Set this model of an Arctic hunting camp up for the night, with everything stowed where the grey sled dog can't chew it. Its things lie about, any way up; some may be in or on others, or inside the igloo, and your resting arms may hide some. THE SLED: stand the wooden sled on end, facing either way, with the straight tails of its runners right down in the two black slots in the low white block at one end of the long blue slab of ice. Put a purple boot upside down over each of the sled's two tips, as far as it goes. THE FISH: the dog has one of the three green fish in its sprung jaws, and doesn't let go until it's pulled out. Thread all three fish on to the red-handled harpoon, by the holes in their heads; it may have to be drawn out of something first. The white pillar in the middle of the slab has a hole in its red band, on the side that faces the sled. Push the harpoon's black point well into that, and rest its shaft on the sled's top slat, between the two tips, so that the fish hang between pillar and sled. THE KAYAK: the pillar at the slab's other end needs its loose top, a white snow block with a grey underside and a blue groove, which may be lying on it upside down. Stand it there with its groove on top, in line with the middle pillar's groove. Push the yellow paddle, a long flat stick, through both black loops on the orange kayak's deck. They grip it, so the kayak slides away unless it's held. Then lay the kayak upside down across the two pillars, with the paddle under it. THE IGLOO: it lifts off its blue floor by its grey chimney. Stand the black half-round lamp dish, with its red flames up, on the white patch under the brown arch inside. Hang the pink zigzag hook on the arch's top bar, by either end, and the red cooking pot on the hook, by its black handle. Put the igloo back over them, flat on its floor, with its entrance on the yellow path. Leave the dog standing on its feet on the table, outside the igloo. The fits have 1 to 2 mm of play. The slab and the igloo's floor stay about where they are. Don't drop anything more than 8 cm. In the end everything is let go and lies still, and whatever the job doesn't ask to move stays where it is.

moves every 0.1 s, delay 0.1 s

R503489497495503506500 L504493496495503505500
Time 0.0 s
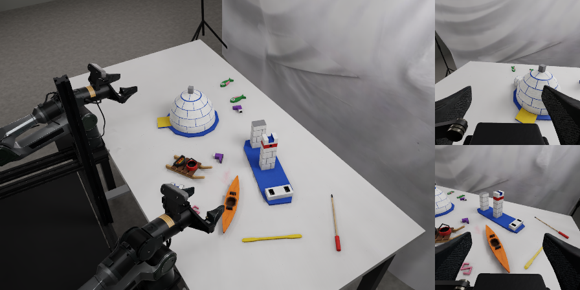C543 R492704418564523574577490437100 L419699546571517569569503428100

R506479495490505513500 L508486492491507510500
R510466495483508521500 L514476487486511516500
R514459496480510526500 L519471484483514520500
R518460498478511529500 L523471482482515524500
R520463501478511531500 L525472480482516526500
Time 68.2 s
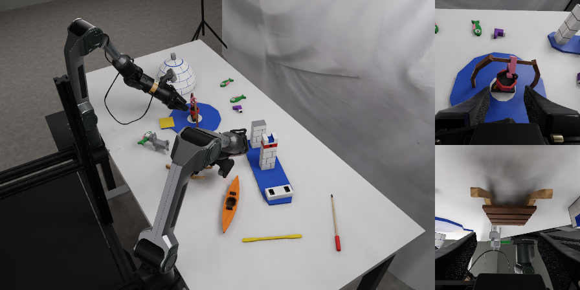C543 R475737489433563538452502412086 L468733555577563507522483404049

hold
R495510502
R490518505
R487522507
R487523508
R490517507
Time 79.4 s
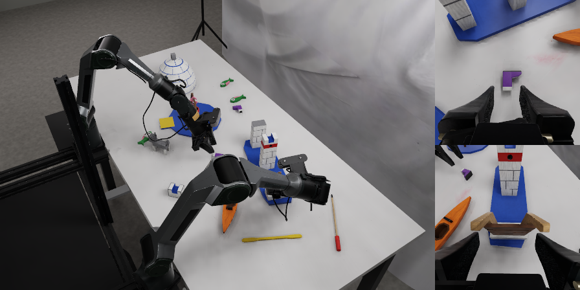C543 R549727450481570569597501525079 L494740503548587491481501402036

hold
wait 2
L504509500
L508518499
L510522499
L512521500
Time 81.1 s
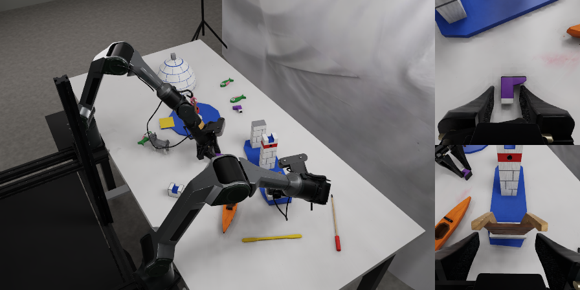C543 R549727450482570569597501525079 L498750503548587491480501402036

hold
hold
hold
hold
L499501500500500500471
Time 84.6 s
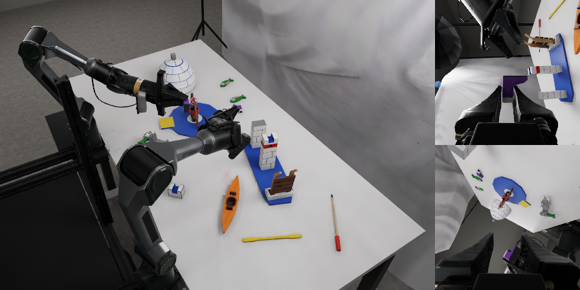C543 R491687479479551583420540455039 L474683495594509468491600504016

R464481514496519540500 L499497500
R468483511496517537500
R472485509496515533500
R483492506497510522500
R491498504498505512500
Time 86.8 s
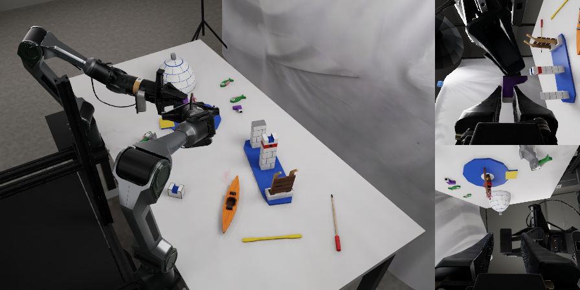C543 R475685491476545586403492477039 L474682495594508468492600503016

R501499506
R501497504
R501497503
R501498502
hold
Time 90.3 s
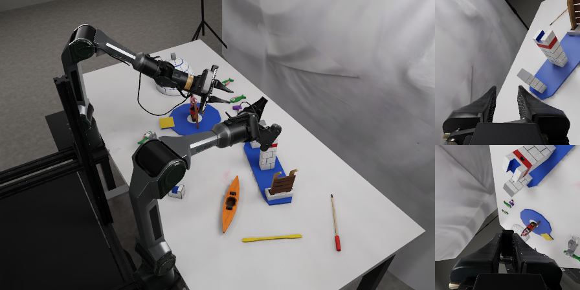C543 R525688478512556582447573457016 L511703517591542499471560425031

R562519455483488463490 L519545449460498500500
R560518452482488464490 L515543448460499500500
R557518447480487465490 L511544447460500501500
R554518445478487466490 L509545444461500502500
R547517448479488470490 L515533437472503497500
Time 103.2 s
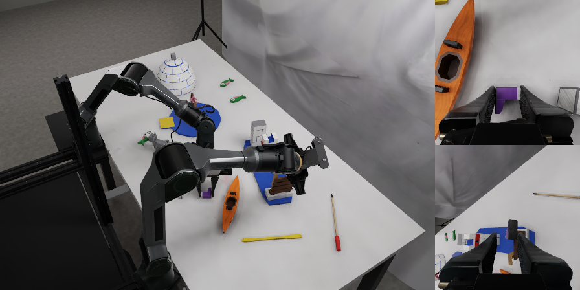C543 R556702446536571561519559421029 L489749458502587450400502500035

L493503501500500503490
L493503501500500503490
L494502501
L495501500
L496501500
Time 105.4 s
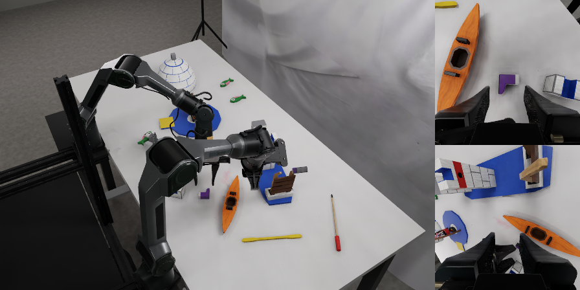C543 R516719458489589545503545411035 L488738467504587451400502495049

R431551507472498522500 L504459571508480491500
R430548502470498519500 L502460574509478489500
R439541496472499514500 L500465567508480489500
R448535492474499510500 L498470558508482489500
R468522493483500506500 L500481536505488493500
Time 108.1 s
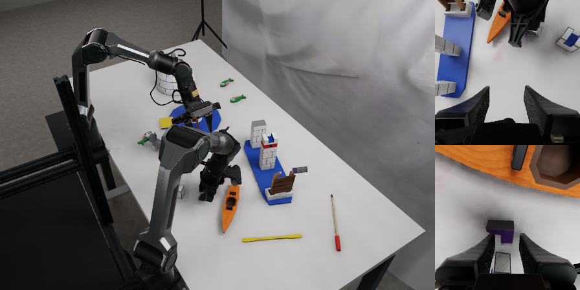C543 R485749459465594501500501400035 L486720498529590468408518466049

R498502501
R498502501
R498501501
hold
hold
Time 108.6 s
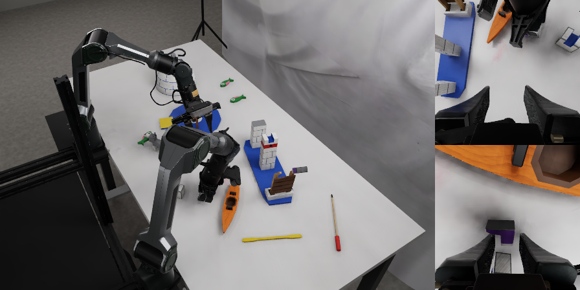C543 R484749459464593502499501400035 L486720498529590468408518466049

hold
hold
R500500500501500500472
R500500500501500500472
R501500500501501500485
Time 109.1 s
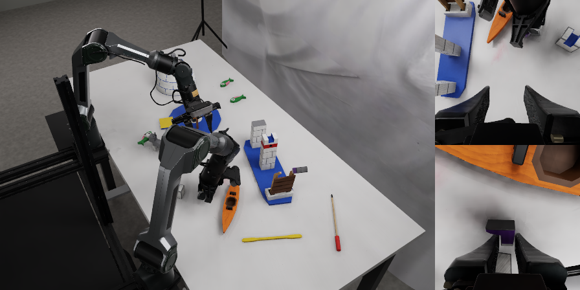C543 R484749459464593502500502400016 L486720498529590468408518466049

R501499500500501500492
R501500500500501500492
R500500500500500500492
R503486502502501498490
R505472503505501497490
R517468511514503490490
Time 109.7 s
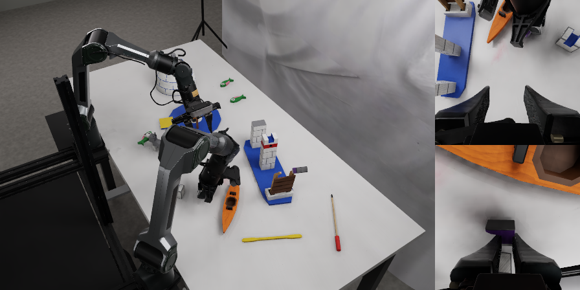C543 R485745460467594506500506400016 L486720498529590468408518466049

R528471516522505484490
R541475517527507477490
R550475517530508473490
R556470510528509469490
R558465504526510467490
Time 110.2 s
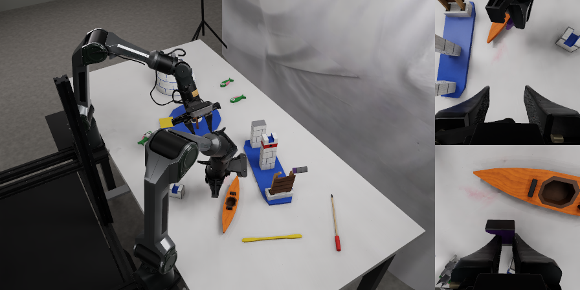C543 R498737464494592538497538407016 L486720498529590468408518466049

R560459494523512465490
R560456486520513463490
R559452475516515462490
R558450467513516461490
R556449460509518461490
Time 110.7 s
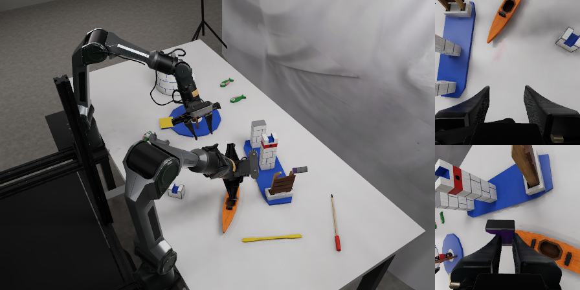C543 R520722457544570557507560420016 L486720498529590468408518466049

R555449455506519461490
R554456463505519463490
R553462475504517464490
R540477494503511472490
R526494506502507481490
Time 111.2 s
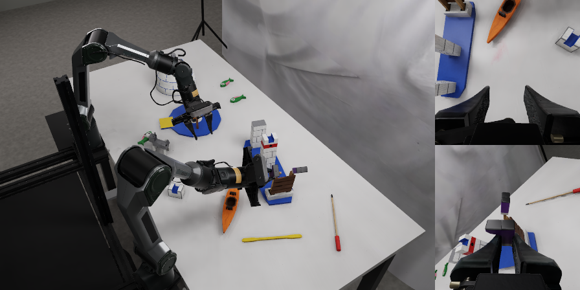C543 R541709444583535544516560422016 L486720498529590468408518466049

R513500509501502490490
R506497509501500494490
R503494508501499496490
R502493507501498497490
R502494507501498497490
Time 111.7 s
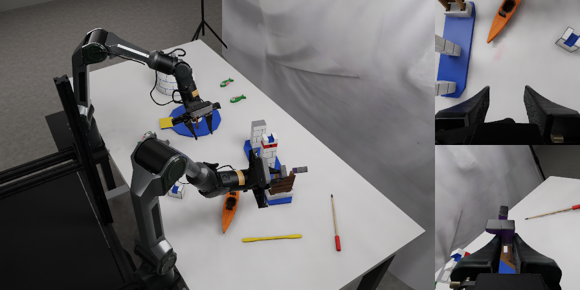C543 R544710445587530541517559421016 L486720498529590468408518466049

R502494506501499498490
R502494505
R502496504
R501498502
hold
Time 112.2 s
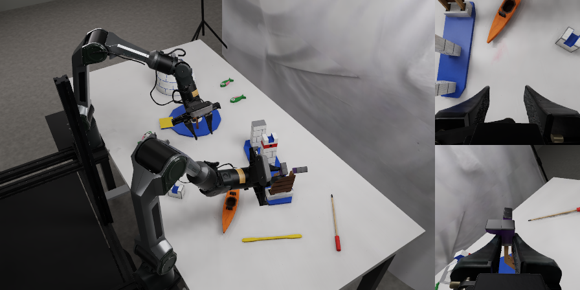C543 R544709446587528541518560422016 L486720498529590468408518466049

hold
hold
R499500501
R499501502499499500490
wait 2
R500502501
R500503502
R499504503
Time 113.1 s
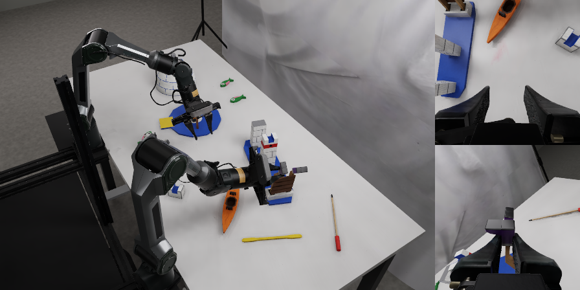C543 R544709447586528542519559422016 L486720498529590468408518466049

R499504504
R499504503
R500504503
R500505503
R500506504
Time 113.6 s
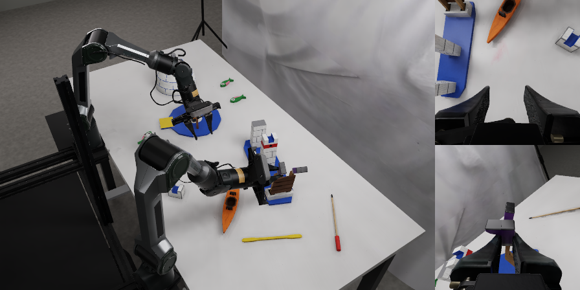C543 R544712449586528542520558421016 L486720498529590468408518466049

R500504502
hold
hold
hold
hold
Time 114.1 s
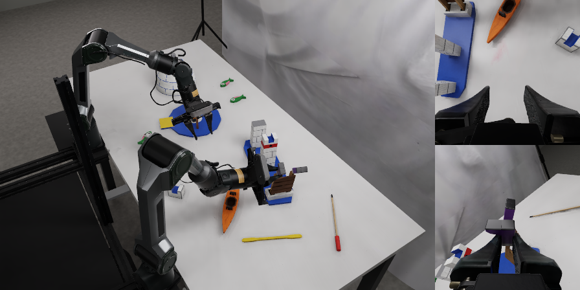C543 R543713450586528543520558421016 L486720498529590468408518466049

R500501501 L502496514500496500500
R500504502 L503492527500492500500
R500505503 L503487545500487500500
R500506503 L503483556499484500500
R500504502 L499480562499482500500
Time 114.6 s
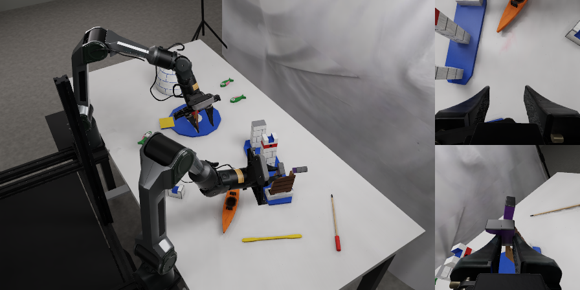C543 R543714451586528543520558421016 L488717511534590473413520455049

L495480564499482501500
L491480563499482501500
R501502498 L488481562499482501500
R501502498501501501515 L486483552499484501500
R500502499501501501515 L486485543499486501500
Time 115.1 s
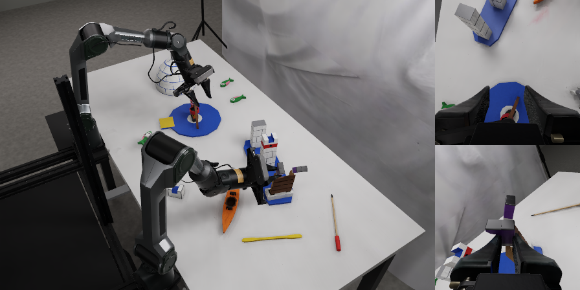C543 R543714451586527543520559422019 L485710538541590482427520434049

R500501499500501500511 L491491525499492501500
L496494510499496501500
R489496494 L498497501
R477493490 L499498498
R468497497502497506500 L500498498
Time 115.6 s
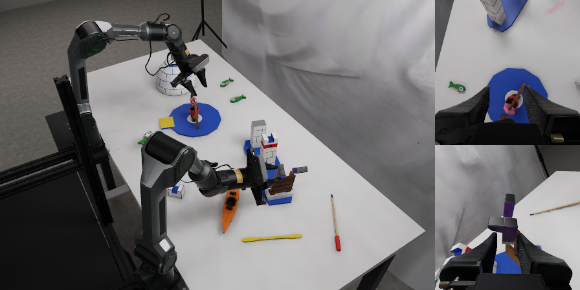C543 R539714450586528542519560422029 L482708545541590485432519429049

R465501507505496511500 L500498498
R462511527509492521500 L500498499
R459521542512490528500
R454523551513489534507
R449521554513489536507
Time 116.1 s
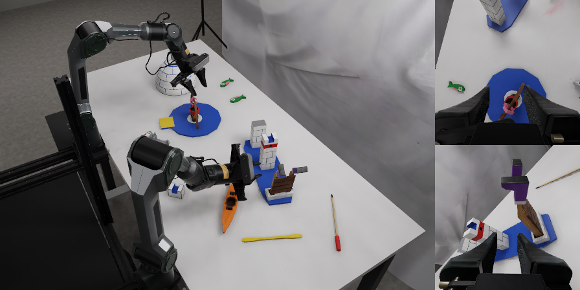C543 R525718461572543554508572432032 L482708545541590485432519429049

R442520551509489537508
R437520547507489537506
R432517542503489537507
R429515537501490537505
R426511536498489537500
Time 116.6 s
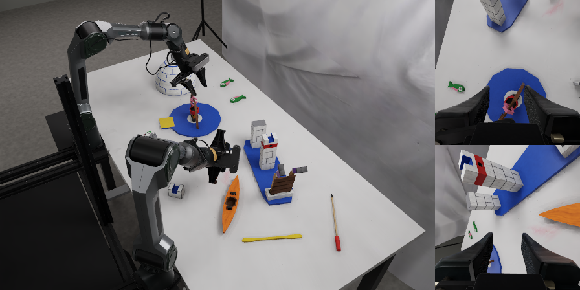C543 R501723481536564568479576439042 L482708545541590485433519429049

R426508534497491538500
R426506535493491536500
R428504536490491535500
R430506537485490532500
R432507537482489531500
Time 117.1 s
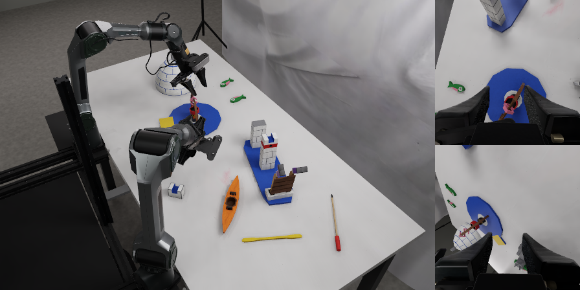C543 R473725499493576565452554431042 L482708545541590485433519429049

R436514536477490528500
R440520534473491526500
R451525523471493520500
R461527511471495515500
R478519499480496508500
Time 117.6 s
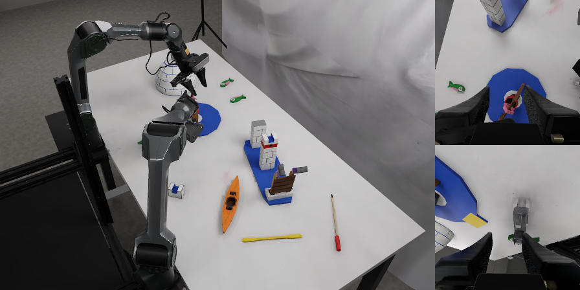C543 R450733516459584534448509415042 L482708545541590485433519429049

R490510494488498503500
R497502493494498500500
R500499495497499500500
R500499494
R499500493
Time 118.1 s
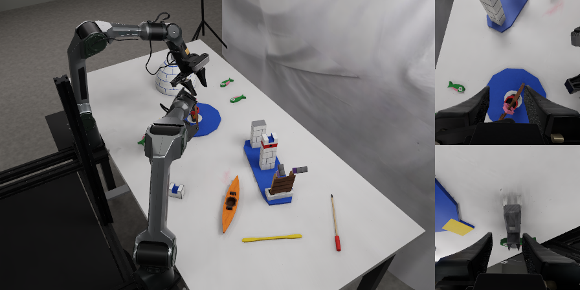C543 R448735515457586529450504414042 L482708545541590485432519429049

R499500495
R500500496
R500500498
hold
hold
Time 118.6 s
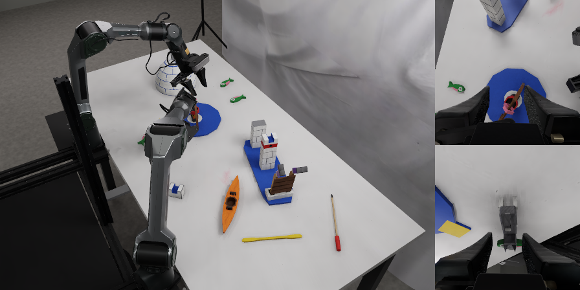C543 R448735514457586527450502413042 L482708545541590485432519429049

hold
R497505500500495500500
R494511501500491499500
R491519504500492499500
R490527506501495500500
R490524506501497500500
R492518506
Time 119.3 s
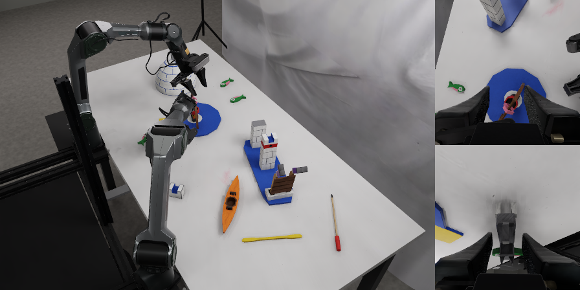C543 R446742514455587522457500410042 L482708545541590485432519429049

R494510506
R496504506
R497501505
R497501505
R497501505
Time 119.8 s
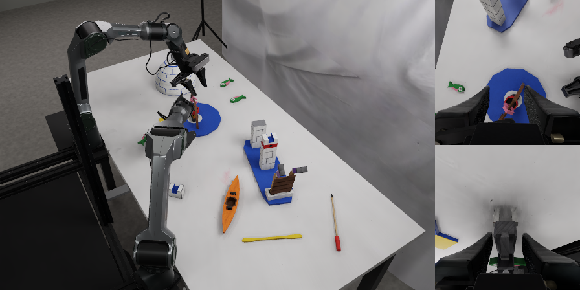C543 R445744514455587522457501410042 L482708545541590485432519429049

R497501505
R498500504
R499500503
R499499502
hold
hold
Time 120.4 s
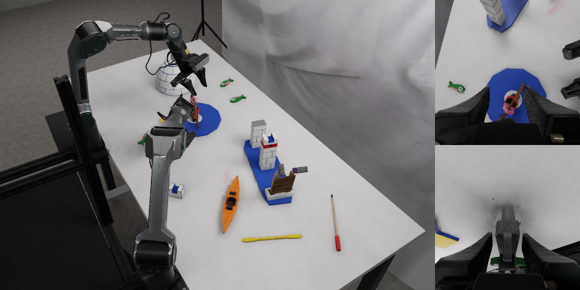C543 R444744515455586523457502410042 L482708545541590485432519429049

hold
hold
R500500500500500500470
R500500500500500500470
R500500500500500500483
R500500500500500500490
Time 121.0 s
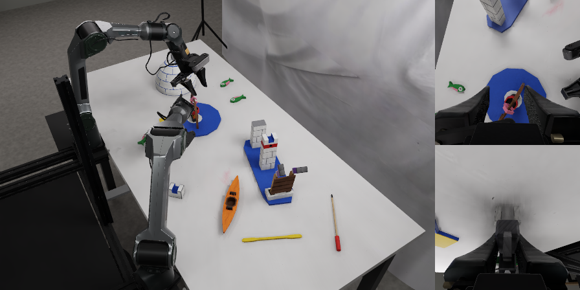C543 R444744515455586523457502410023 L482708545541590485432519429049

R500500500500500500490
R500500500500500500490
R503486499
R505471498
R521458495506497500490
R535447491511494501490
R554442486518492500490
R563443481521492499490
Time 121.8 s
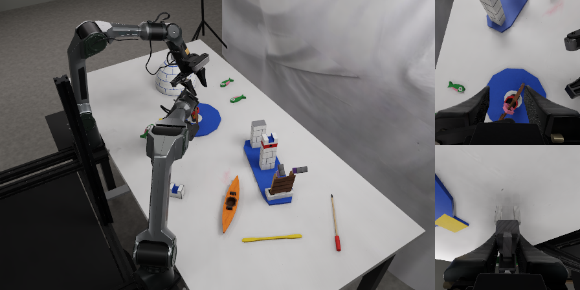C543 R455729514453582532463514408023 L482708545541590485432519429049

R564445474523491497490 L502503486501491498500
R561446470525491495490 L503506473502482496500
R557446465527491492490 L502506455500472489491
R554445461528492490490 L500505445498466482491
R545447456531493486490 L494500438490467475490
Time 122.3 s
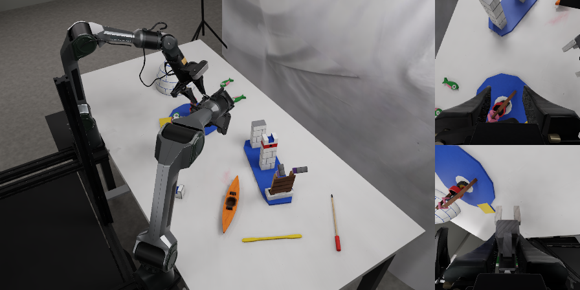C543 R478710502453572551474544414023 L482710530549587496452523415041

R536448452534494482490 L489495435484471470494
R517461448534497476490 L482490434476479468494
R502472447533500472490 L476486432470486467500
R490491452524502473490 L476486442471492473500
R492498471514502482490 L481488460475496482500
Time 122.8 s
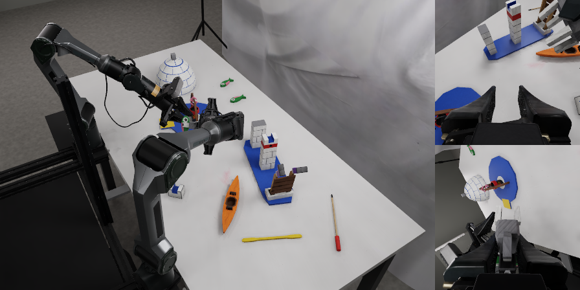C543 R484697480469556577497581441023 L472709501579561492484507402033

R491506474509504485490 L479487459472500485500
R494503483506503491490 L478486448466506487500
R496500489504501494490 L477485438461510488500
R498496497502500498490 L483485441463512492500
R498495498 L486485446467513496500
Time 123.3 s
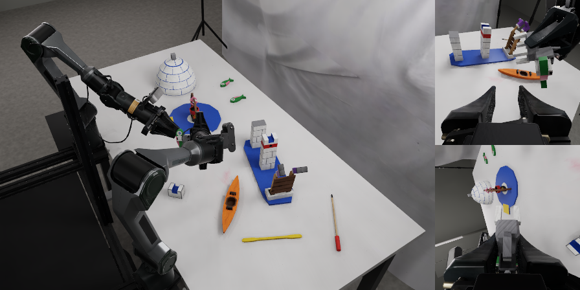C543 R482699474479553582505584446023 L464704481586539465477467408033

R498496498 L492492466479510499500
R498496498 L494497482489506500500
R499497498 L496501494496503500500
L498503498
L498503499
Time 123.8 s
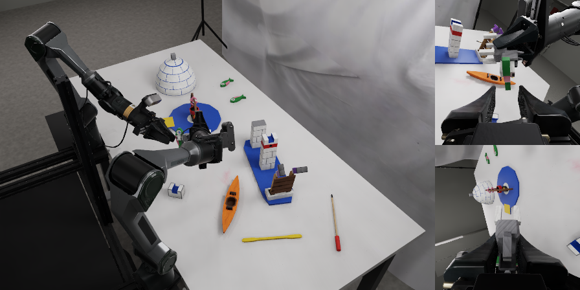C543 R482698474479553582506585447023 L463702473583530453470453417033

L498503499
L498502499
hold
hold
hold
